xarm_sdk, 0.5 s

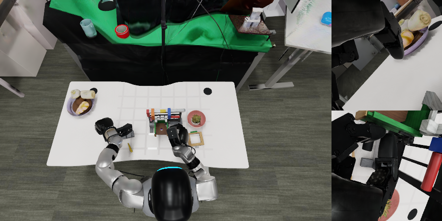R 320 -34 132, 56 67 -49, 76 -65 -4, 0, tips -7 85 123, 3 94 122, -44 50 62. L 354 334 103, -10 34 -93, -99 -17 4, 95, tips -20 -29 124, -24 -141 124, -52 -47 58. Camera 1 3 1077, 42 -2 -91, -8 -100 -2
right.set_servo_cartesian([320.3, -34.0, 131.8, -175.1, -60.8, 44.9])
right.set_gripper_position(0)
right.move_thumb(-7.3, 84.9, 122.9)
right.move_index(3.2, 93.9, 121.6)
right.move_middle(-43.8, 50.5, 62.1)
left.set_servo_cartesian([354.0, 334.1, 102.6, 177.4, 20.7, -81.4])
left.set_gripper_position(808)
left.move_thumb(-20.4, -28.5, 124.0)
left.move_index(-24.2, -141.2, 123.6)
left.move_middle(-51.6, -47.5, 58.4)

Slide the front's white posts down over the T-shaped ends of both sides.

right.set_servo_cartesian([320.3, -34.0, 131.8, -175.3, -60.7, 45.2])
right.move_thumb(-7.3, 85.2, 122.7)
right.move_index(3.2, 94.2, 121.7)
left.set_servo_cartesian([350.0, 303.2, 87.3, 179.6, 17.3, -81.3])
left.set_gripper_position(850)
left.move_thumb(-20.4, -28.7, 124.0)
left.move_index(-24.0, -140.6, 123.8)
